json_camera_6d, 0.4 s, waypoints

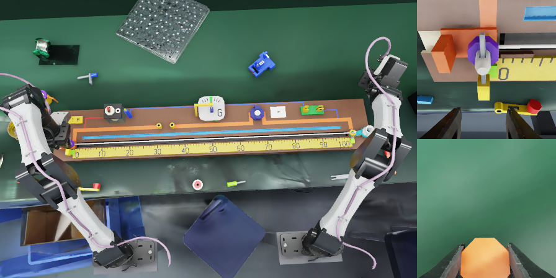R 614 -233 1123, 31 -41 86, 90 43 -12, 32. L -493 24 1014, 2 53 85, 100 -3 0, 33. Camera 1084, 0 -27 -96
{"right": {"position": [0.614, -0.233, 1.123], "rotation": [0.317, -0.804, -0.504, 0.896, 0.428, -0.119], "gripper": 0.032}, "left": {"position": [-0.493, 0.024, 1.014], "rotation": [-0.023, -0.849, 0.528, 1.000, -0.029, -0.003], "gripper": 0.033}}

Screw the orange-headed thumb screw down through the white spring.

{"right": {"position": [0.613, -0.241, 1.096], "rotation": [0.311, -0.804, -0.507, 0.899, 0.421, -0.117], "gripper": 0.000}, "left": {"position": [-0.493, 0.024, 1.014], "rotation": [-0.024, -0.849, 0.528, 1.000, -0.029, -0.002], "gripper": 0.033}}
